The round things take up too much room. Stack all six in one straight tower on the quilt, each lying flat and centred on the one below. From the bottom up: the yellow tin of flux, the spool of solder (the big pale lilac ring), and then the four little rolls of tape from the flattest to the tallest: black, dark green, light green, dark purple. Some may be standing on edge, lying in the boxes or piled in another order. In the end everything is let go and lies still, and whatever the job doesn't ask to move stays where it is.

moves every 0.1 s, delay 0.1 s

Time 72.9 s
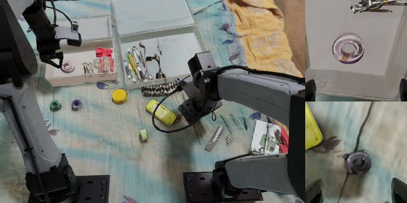C560 R539647327500598520583489555074 L419637377494600506527507404091

L502516515504499502500
L502515511504499502500
L502518507
L503519505
L503517506
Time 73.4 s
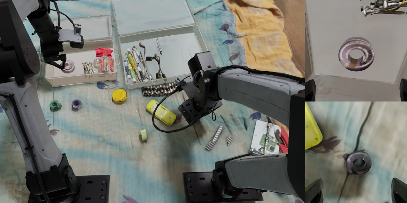C560 R539647327500598520583489555074 L418639379492599509527511404091

L503519505
L504519504
L504516503
L504513503
L504511503
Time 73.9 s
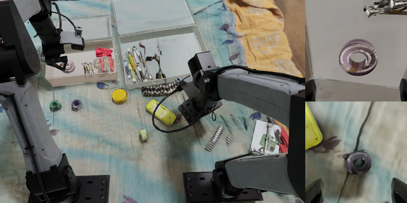C560 R539647327500598520583489555074 L418641380492599510527512404091

L504511502
L504510502
L504510502
L504510502
L504510502
L504510502
L504510502
L504510501
L503507500
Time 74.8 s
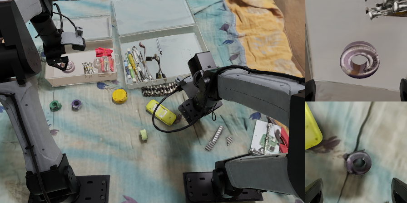C560 R539647327500598520583489555074 L419644380492599509528511405091

L501503500
hold
hold
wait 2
L499508500
L499514500
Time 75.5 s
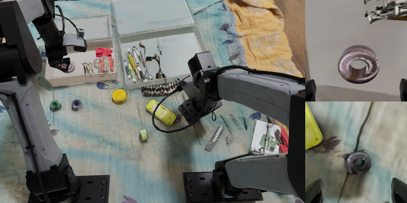C560 R539647327500598520583489555074 L419645380492599509528511405091

L499518500
L498516502
L498513503
L498510504
L498509503
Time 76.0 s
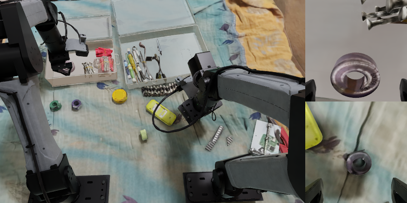C560 R539647327500598520583489555074 L419651380492599509528511405091

L498510502
L498510501
L498510501
L498506502
L498504501
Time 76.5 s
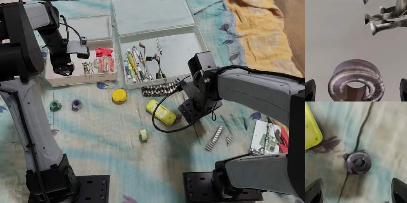C560 R539647327500598520583489555074 L419654380492599509528511405091

L498502501
L498501500
L498501500
L498501500
L498501500
L498501500
L498501500
L498501499
hold
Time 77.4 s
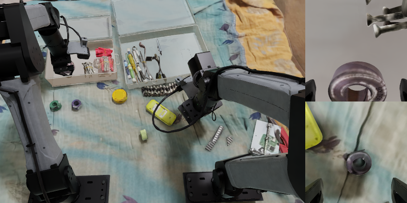C560 R539647327500598520583489555074 L419654381492599510528511405091

hold
hold
L500500500500501500460
L500500500500501500460
L500500500500501500460
L500500500500501500460
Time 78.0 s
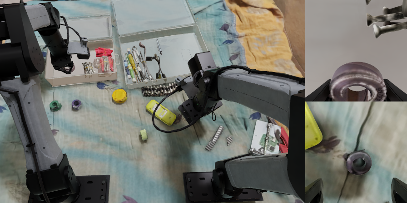C560 R539647327500598520583489555074 L419654381492599510528511405053

L500500500500501500460
L500500500500501500460
L500500500500501500460
L500488500
L500477500
L501458500499502501490
L501440502500504501490
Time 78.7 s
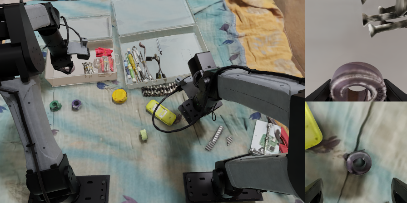C560 R539647327500598520583489555073 L419651380493599507527509404053

L509427498501505501490
L517422488500506501490
L530433477499506501490
L538444475500506501490
L540457473500505501490
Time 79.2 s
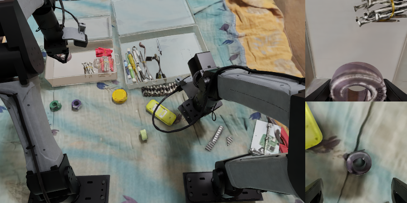C560 R539647327500598520583489555073 L425633378492599507520509403053

L539472471500504501490
L537481472500502501490
L536484474501501501490
L537482479503501501490
L537481481505500501490
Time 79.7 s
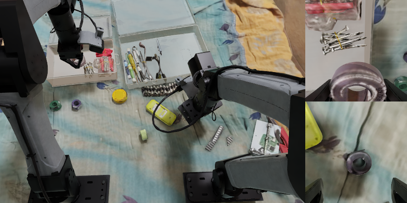C560 R539647327500598520583489555073 L442630366492600502512503401053

L537481481505500501490
L537482480505500500490
L537484480505500500490
L537485480504500500490
L536491480504500500490
